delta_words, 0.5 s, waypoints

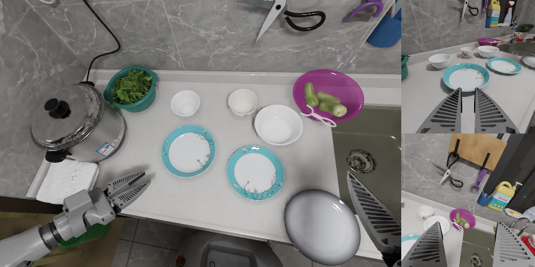R 256 325 58, 22 37 90, 93 -35 -8, 118. L -270 589 126, 69 42 59, 65 0 -76, 28. Camera 694, -13 90 42, 99 15 0

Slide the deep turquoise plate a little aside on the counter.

L left 7 down 44 away 49 cw 13 close 28
